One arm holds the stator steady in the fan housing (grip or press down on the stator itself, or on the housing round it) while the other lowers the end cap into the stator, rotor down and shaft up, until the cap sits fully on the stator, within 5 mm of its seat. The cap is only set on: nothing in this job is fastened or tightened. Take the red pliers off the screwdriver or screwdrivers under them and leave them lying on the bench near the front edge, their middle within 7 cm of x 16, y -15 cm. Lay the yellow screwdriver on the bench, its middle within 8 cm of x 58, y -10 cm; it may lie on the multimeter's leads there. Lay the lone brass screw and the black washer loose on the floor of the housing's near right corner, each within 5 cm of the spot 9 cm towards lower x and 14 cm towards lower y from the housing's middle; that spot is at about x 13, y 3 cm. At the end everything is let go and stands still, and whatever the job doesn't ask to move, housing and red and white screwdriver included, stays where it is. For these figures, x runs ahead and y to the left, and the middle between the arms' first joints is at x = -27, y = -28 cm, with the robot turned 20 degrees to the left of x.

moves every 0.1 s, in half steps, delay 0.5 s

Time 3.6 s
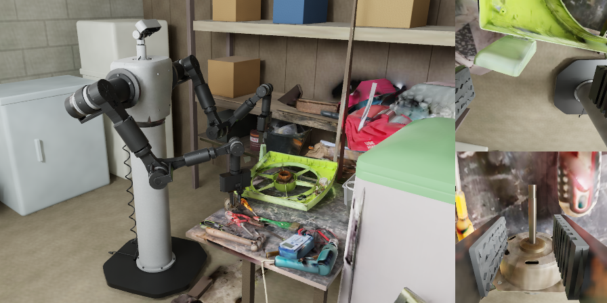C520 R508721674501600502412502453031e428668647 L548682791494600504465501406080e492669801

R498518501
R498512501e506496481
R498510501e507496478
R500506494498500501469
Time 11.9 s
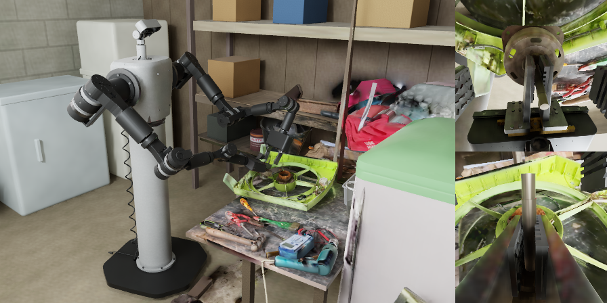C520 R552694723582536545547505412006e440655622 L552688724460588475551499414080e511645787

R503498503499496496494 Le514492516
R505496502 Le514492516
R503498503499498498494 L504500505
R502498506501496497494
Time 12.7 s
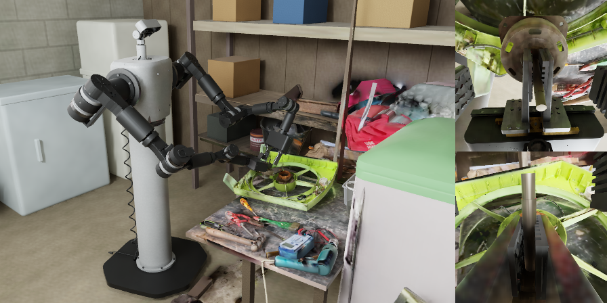C520 R553694725581533548551502414006e441653623 L552688724460588475551499414080e513644792

R503496503 Le511492513
L501502504
hold
hold
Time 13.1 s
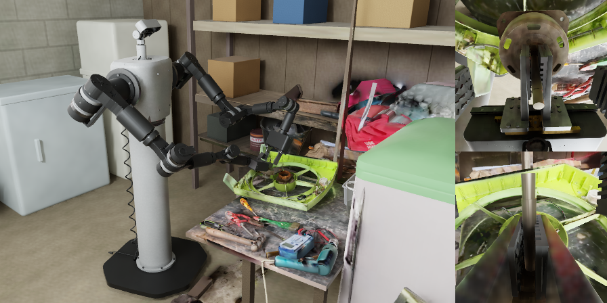C520 R554693726581532550552500415006e442652623 L552688724460588475551499414080e513644792

hold
hold
hold
hold
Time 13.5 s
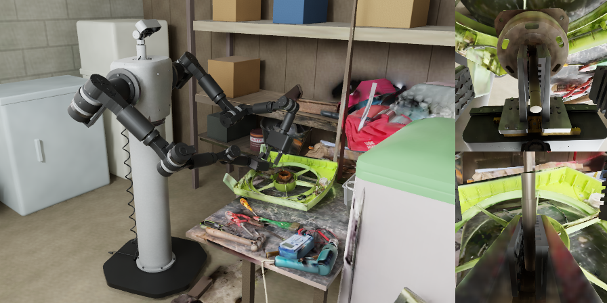C520 R554693726580531551554500416006e442652623 L552688724460588475551499414080e514643793

hold
L497512499504500499500
L494522496505498496500
L494528494504496494500
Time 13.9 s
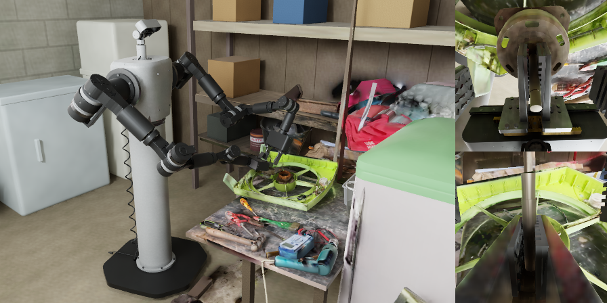C520 R554693726580531551554500416006e442652623 L552688724460588475551499414080e514644794

L492530494504498494500
L492530496505498496500
L492528496505496496500
L492522496
L492522496e500508511
L494522496e502504512
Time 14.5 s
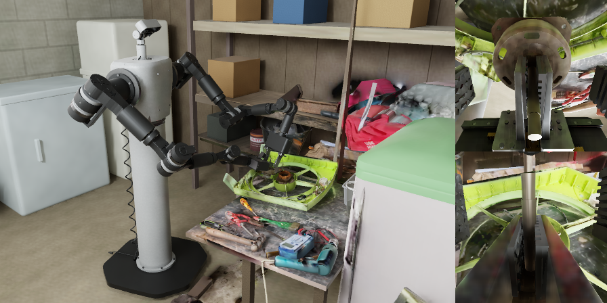C520 R554693726580531551554500416006e442652623 L552692724464590477553500415080e513645794

L498514501502500499460
L499506503502500499460
L500500500499500498460
L500500500500500500460
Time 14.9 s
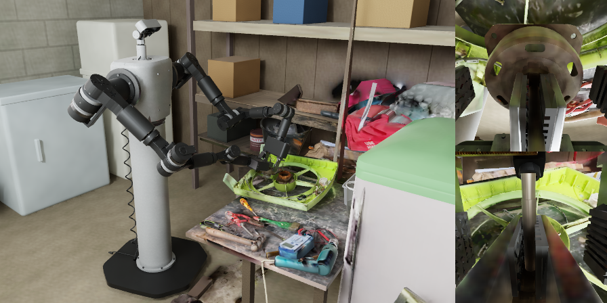C520 R554693726580531551554500416006e442652623 L551697723466592479555500416080e511648794

L500502500500500500460
hold
hold
R500500500500500500522
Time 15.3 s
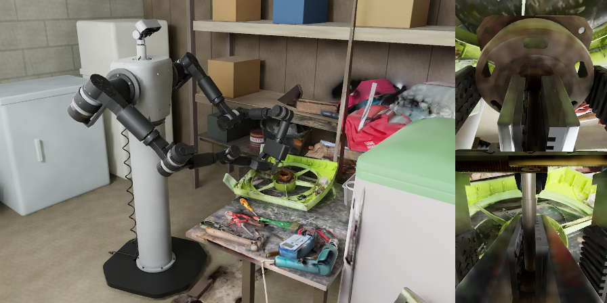C520 R555693726581531551554498416006e442652623 L550699722466592479554501416071e512648795

R500500500500500500522
R501500502498500501512
hold
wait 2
R492496494
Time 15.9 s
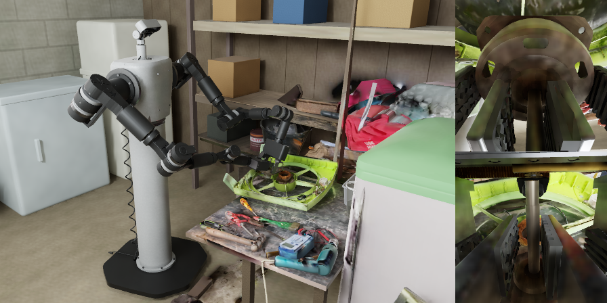C520 R554693727580530551554500416021e442652623 L550700722467592479554501416071e511649795

R486490490
R483488489 L510496503505494496490
R483490487 L519492506509488490490
R483488487 L521490505509486488490
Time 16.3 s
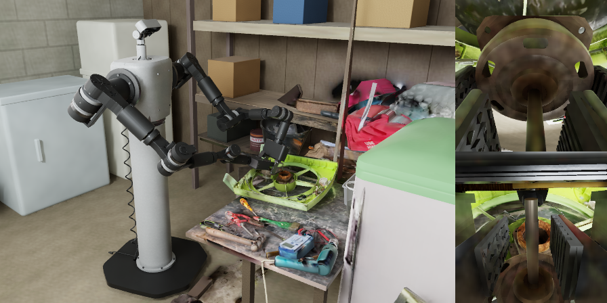C520 R555692727580530551554500416028e443651623 L549700722466592479554501416071e511649795

R483488487 L523490505509486488490
R491494493 L524492506510486488490
L524492506510484488490
R500512500499500504500 L522494507510486488490e508492506
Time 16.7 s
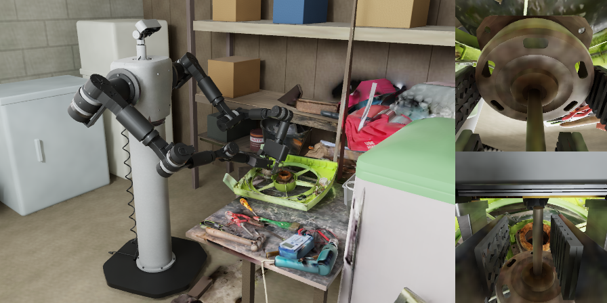C520 R552689726580530551554499416028e442652620 L551700723469593480557502418071e511649795

R501522502497502510500 L522494507510486488490e510490505
R501528502495504510500 L524494508510486488490
R501524504497502510500 L524494506510486488490
R501526504498502511500 L524494506510484488490
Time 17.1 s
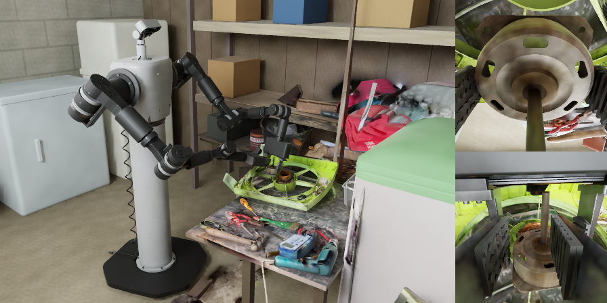C520 R549687725580530551554499416028e441652617 L556698724480597484566502425071e512648795

R503524501496502512500 L524494506510486488490
R501524504495502510500 L524494506510486488490
R503524501495502510500 L524494506510484488490
R501526502496502512500 L511496502506492494490
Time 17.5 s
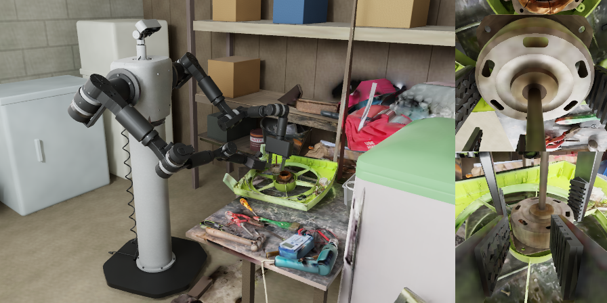C520 R549692724579536549553501415028e442651618 L560697726490599491575502433071e513647795

R503526503495504510500 L502500499
R503528503495504510500
R500528506496502512500 Le508494510
R501526504496502512500 Le510492509
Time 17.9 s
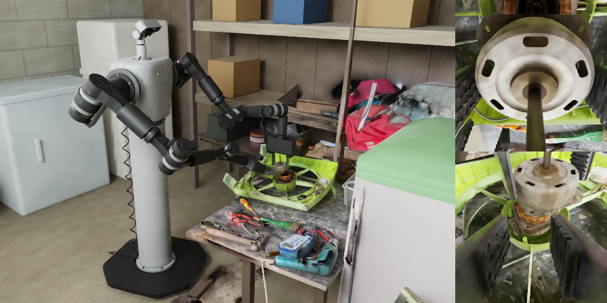C520 R549698724577544547551503414028e445647620 L566696728500600498582499443071e513646794

R501520504497502510500 L503498503
R503522503498502505500
R504526505498500505500e495510521
R504526505
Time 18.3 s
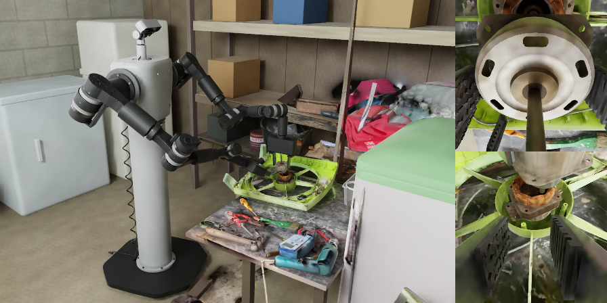C520 R550704724574552544548505413028e447645624 L567696728501600500583499444071e514645793

R504526505499502504500
R501524504
R502520506499502504500
R501518504
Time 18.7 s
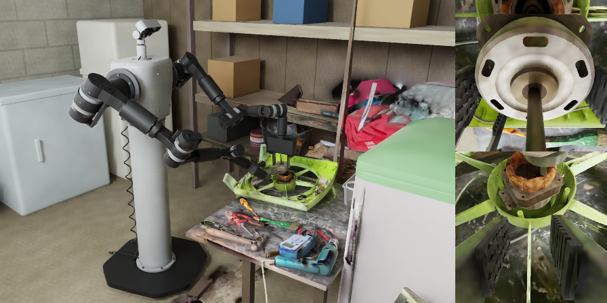C520 R550709725571557542547505412028e449643627 L566696727501600500583499444071e514644794

R502514506
R501514504499500503500
R503516501 Le507494508
R503510501e493510511 Le508494510
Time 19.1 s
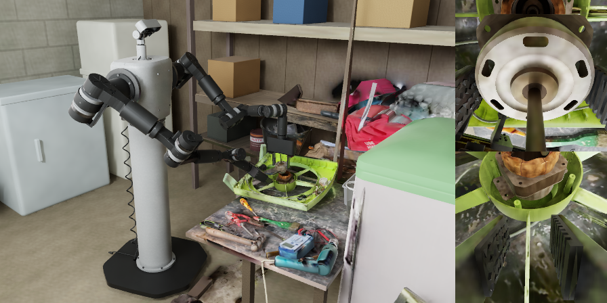C520 R551714725570559541547506412028e449644631 L566695727501600500583499444071e515644794

R501508502e491512510
R501510502
R501510504
R501508504
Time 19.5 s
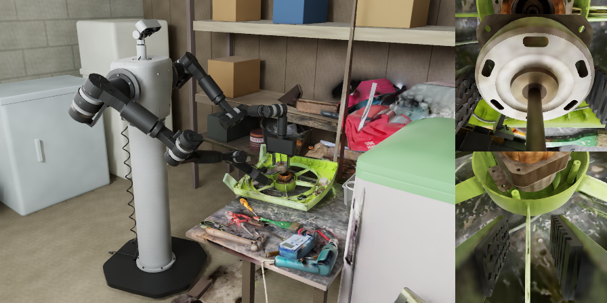C520 R552717726569561540546506411028e449645634 L566696727501600500583499444071e515644794

R501508502
R501506502
R501506502
R501506502
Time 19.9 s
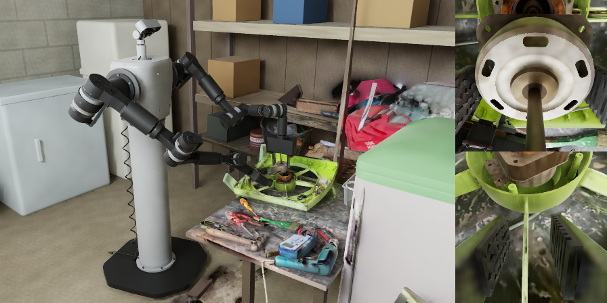C520 R552719726569561540546506411028e448646636 L566695728501600500583499444071e515643795

R501506502e493512509
R501504502e490512508
R501506502
R500506500
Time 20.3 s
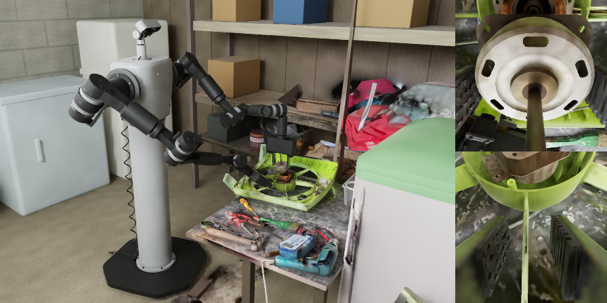C520 R553721726569561540546506411028e448646637 L566696728501600500583499444071e516643795

R500506500
R501504502
R503504501
R501504502
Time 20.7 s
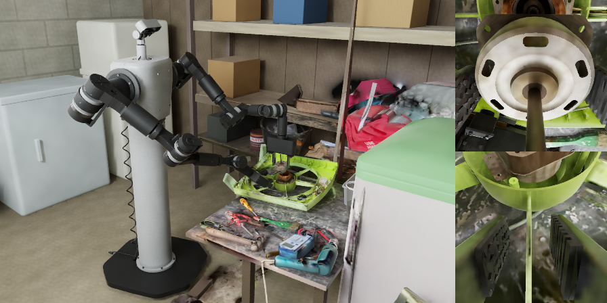C520 R553721727569561540546506412028e447647639 L566695728501600500583499444071e516643795

R501504502e493510509 Le506494506
R500504500e492510507 Le507494508
R498504501501502504472
R500502500501500502472
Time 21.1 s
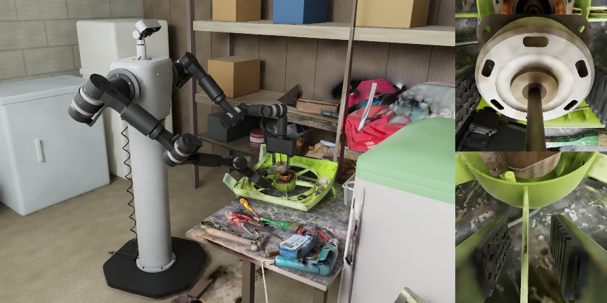C520 R553723727569561540546506411028e446648640 L566695728501600500583499444071e516643795

R502500499500500500488
hold
hold
hold
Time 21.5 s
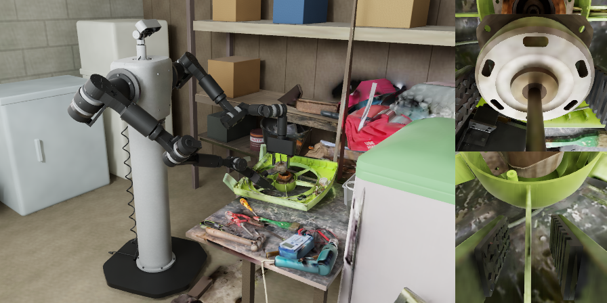C520 R553723727569561540546506412020e446649641 L566696728501600500583499444071e516643796

hold
hold
hold
hold
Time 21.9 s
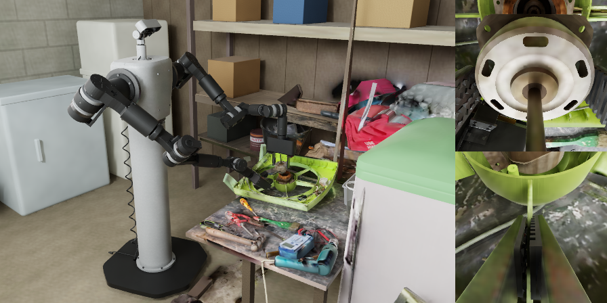C520 R553724728568561540546506412003e446649641 L566696728501600500583499444071e516643796

L507504508
L513508519501498502490
L516510522503496501490
L518510521
L516510522500496500490
L510506516
L505514507
L503520503
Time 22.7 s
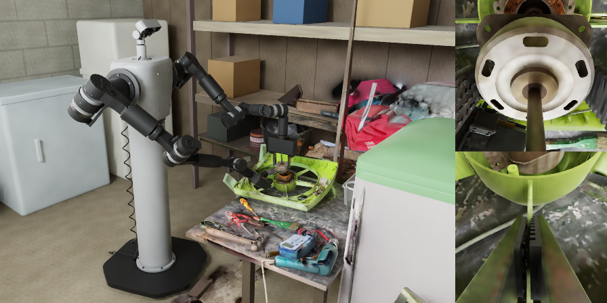C520 R553724728568561540546506412003e446649641 L568696729501600500583499445071e517642797

L501522504
L501520504
L501518504
L501516504
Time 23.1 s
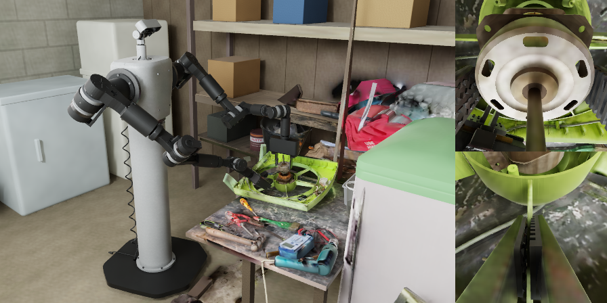C520 R553724728568561540546506412003e446649641 L571698733501600500585500447071e517642799

L501514502
L501514502
L501512502
L501510502
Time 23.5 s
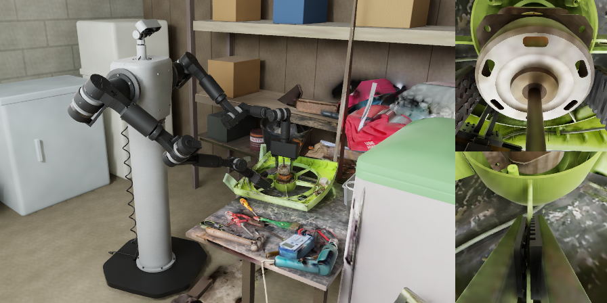C520 R553724728568561540546506412003e446649641 L571702733501600500585500447071e517644799

L501510502
L501510502
L501508502
L499508503
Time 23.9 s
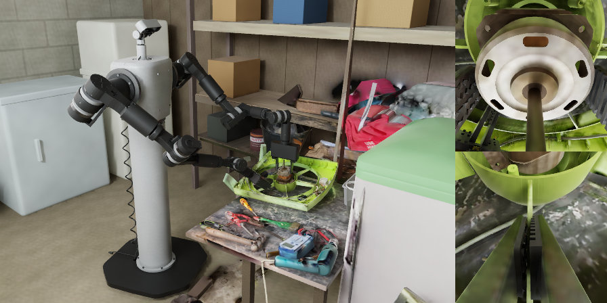C520 R553724728568561540546506412003e446649641 L572705734501600500585500447071e516644799

L499506503
L500504500
L500504500e497502491
L500506500
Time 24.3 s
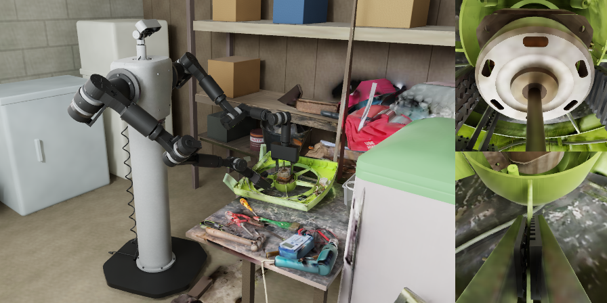C520 R553724728568561540546506412003e446649641 L572707734500600500585500447071e516645800

L499506498
L500506500
L501506502
L501506502
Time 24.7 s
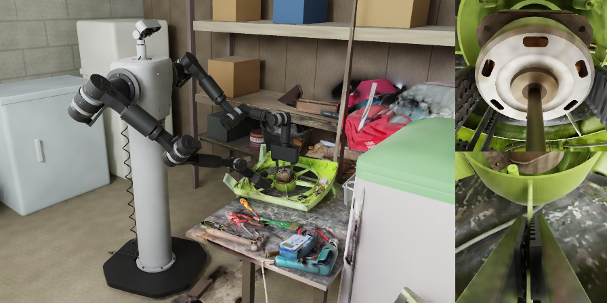C520 R553724728568561540546506412003e446649641 L572708735501600500585499447071e516645800

L498504501
L498504501
L500506500
L500506500
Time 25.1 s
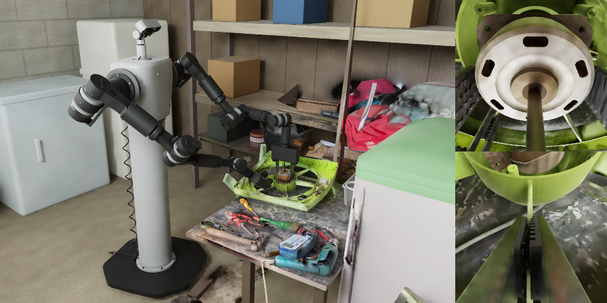C520 R553724728568561540546506412003e446649641 L573709736501600501585500447071e516646800

hold
hold
hold
hold
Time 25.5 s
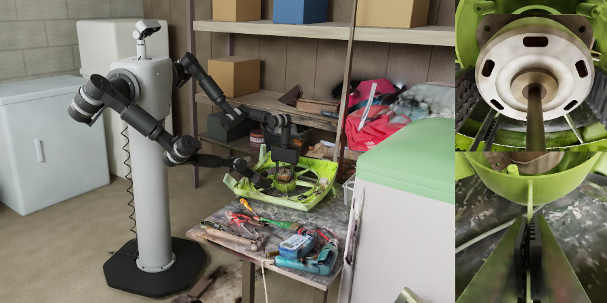C520 R553724728568561540546506412003e446649641 L572710736501600501585500447071e515646800

hold
R500500500500500500540 L500500500503500501514
R500500500500500500540 L500500500503500501510
R498500501500500500529 L500500500500500500507
R500500500500500500508
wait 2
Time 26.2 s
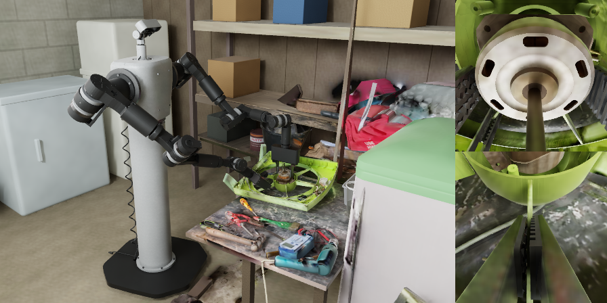C520 R553724728568561540546507411009e446649641 L573710736501600501585500447071e515646800

hold
R495488498499502503500 L499488498
R492478494498504507500 L499476496
R492472494498504507500 L498472494
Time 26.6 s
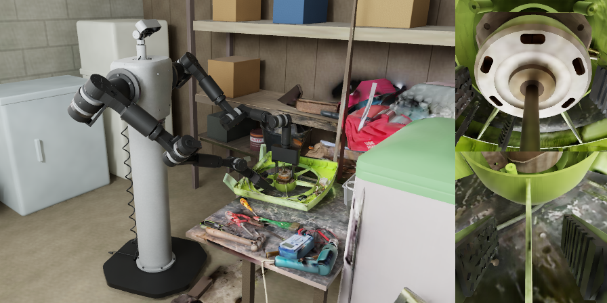C520 R553724727568561540546507411043e446649641 L573710735501600501585500447081e515646799

R492472490498504507500 L498470494
R490474491498504507500 L496470495
R490472491498506507500 L498472494
R491472493498506507500e499502490 L499472496
R497482497e496504495 L499482498
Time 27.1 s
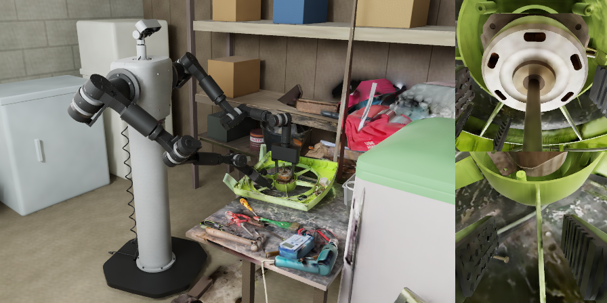C520 R551722728567563539545508411043e446649640 L572709735501600501585500447081e516645799

R495484498501506508500 L499482496
R492482494497508514500 L499478496
R492478494497510516500 L498474494
R494472494497512516500 L498474494
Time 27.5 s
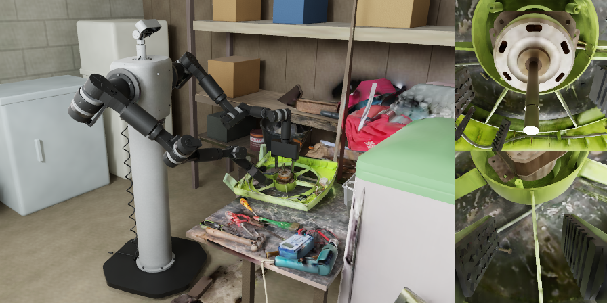C520 R549716726564569535540509409043e447647637 L572702735501600502585500447081e517644799

R492472496497510516500 L498474494
R493474498497510516500 L498474494
R492474496497510516500 L498474494
R492474496497510516500 L498474494
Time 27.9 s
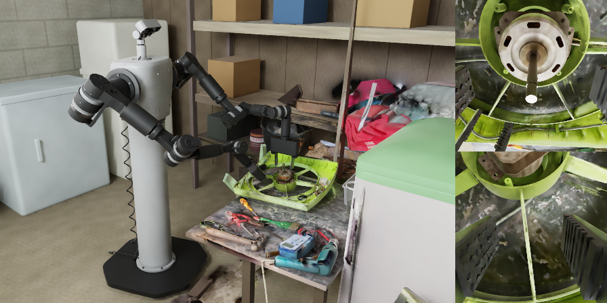C520 R548714723560574529534510406043e448646636 L571698734501600502585500447081e517642798

R497482499498506507500 L499484498
R503492501 L499494498
hold
hold
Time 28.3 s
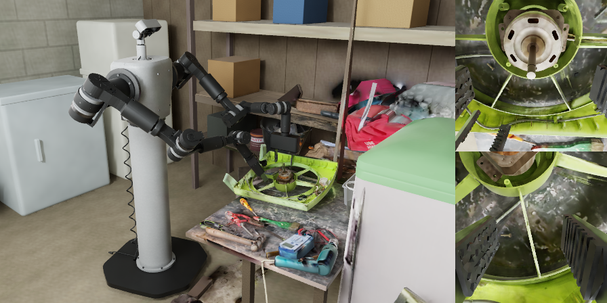C520 R545709722552582523525511404043e451641639 L571693733501600502585500447081e518641798

hold
R500512464496506508500e501500491
R498542371490518525500e499506462
R483570270483532542500e493514426
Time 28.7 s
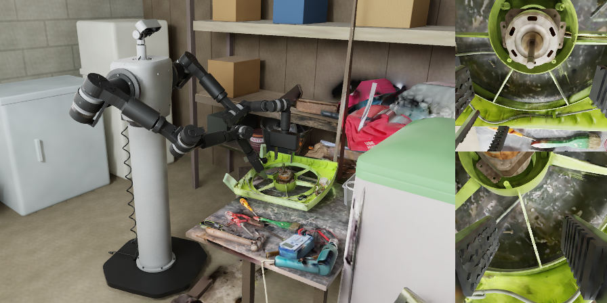C520 R545706721549585521521512403043e452639640 L571690733501600501585500447081e519640797

R459578207484542555500e488516400
R432562210489540557500e483512393
R424538259497534550500e481508407
R445518347501524532500e486504437
R480506437500512513500e492502473
R497500486
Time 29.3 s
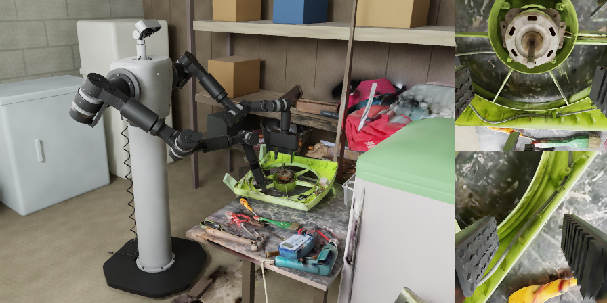C520 R542715690531595507504506400043e452640632 L571690733501600501585500447081e519640797

hold
hold
hold
R501512502
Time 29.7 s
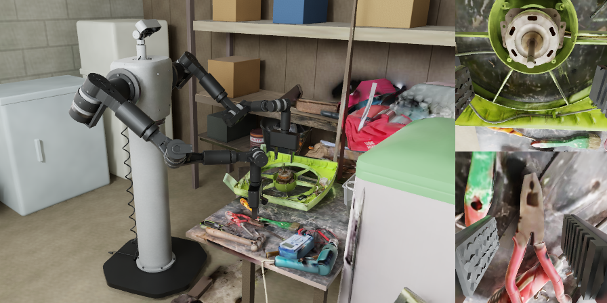C520 R529723648501600500482500402043e449641616 L571690733501600501585500447081e519640797

R501524502500498500500
R499528503
R497528503
R497530503500498500500
R499530504
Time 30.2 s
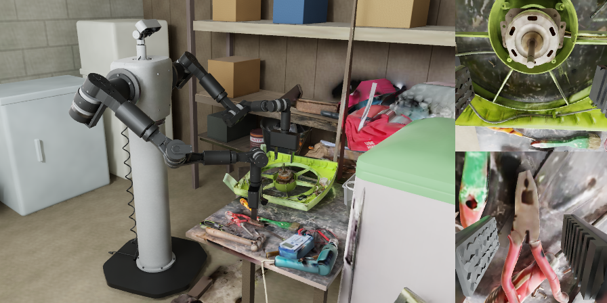C520 R529723647501600500482500402043e449641616 L571690733501600501585500447081e519640797

R499520503
R499516503
R500520500
R498516501
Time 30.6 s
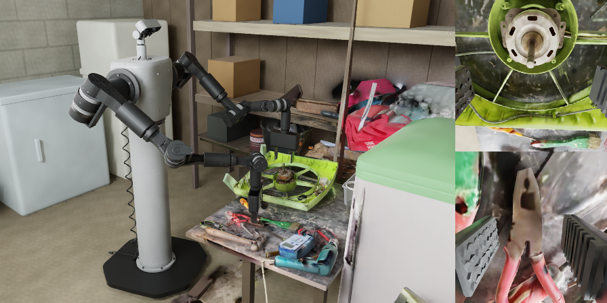C520 R529728648501600500483500401043e449642618 L571690733501600501585500447081e519640797

R498510501
R501504502500498500460
R498502501500498500460
R498500501500500500472
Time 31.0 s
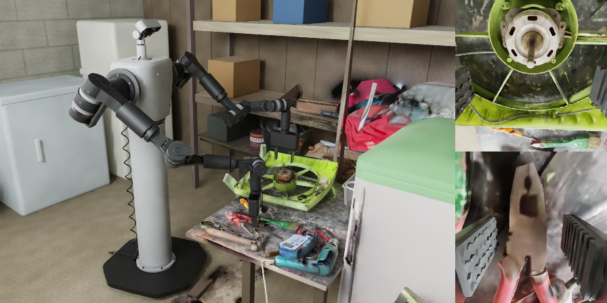C520 R530733648501600500483500401043e449643620 L571690733501600501585500447081e519640797

R500502500500500500474
R500500500500500500474
R500500500500500500474
R502488499
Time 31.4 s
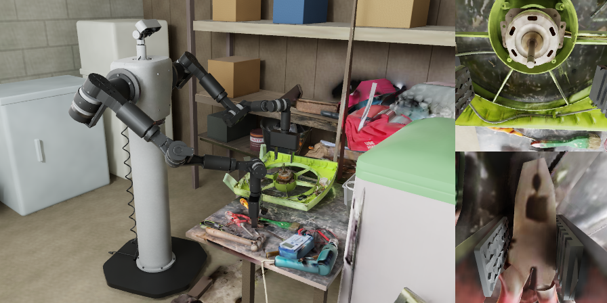C520 R529735648501600500484500401028e449643621 L571690733501600501585500447081e519640797

R500476500
R502472499
R502472499
R502470499
R501470497
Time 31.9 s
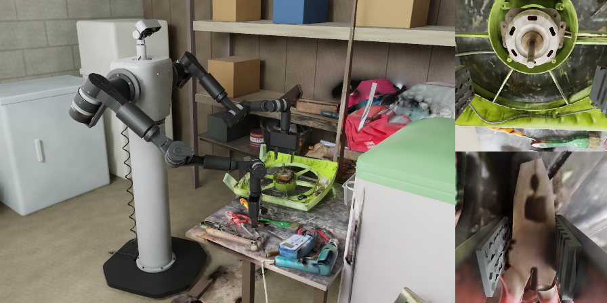C520 R529734648501600500484500401027e449643620 L571690733501600501585500447081e519640797

R501470497
R502478499
R502490499
hold
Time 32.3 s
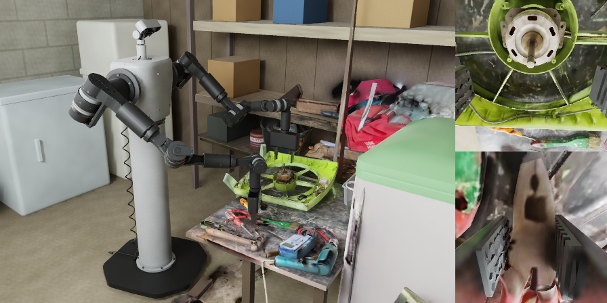C520 R529729649501600500485500401027e449643619 L571690733501600501585500447081e519640797

hold
hold
R497500503500504500490e499504503
R492504518500510500490e493514511
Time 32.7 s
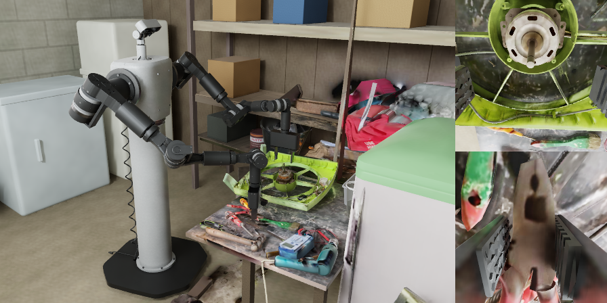C520 R529724649501600500485500401027e449642617 L571690733501600501585500447081e519640797

R485510535500518500490e489526523
R478514550500526500490e482538532
R473512561499534498490e476544540
R469512562499540496490e469550545
R468510558501542496490e466550546
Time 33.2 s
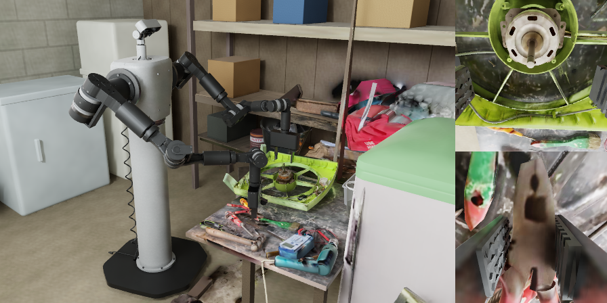C520 R529724649501600500482500402027e448643617 L571690733501600501585500447081e519640797

R468506552501544497490e466546546
R471504542501544497490e467540546
R476502534501538497490e470534541
R482502526501528497490e475526532
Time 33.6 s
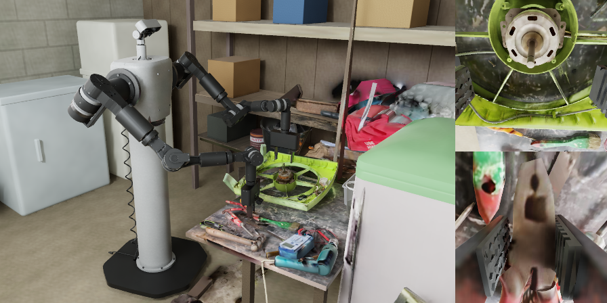C520 R525726657502600497459498409027e445650623 L571690733501600501585500447081e519640797

R489500517501518497490e485516518
R494500508500506500490e494506506
hold
hold
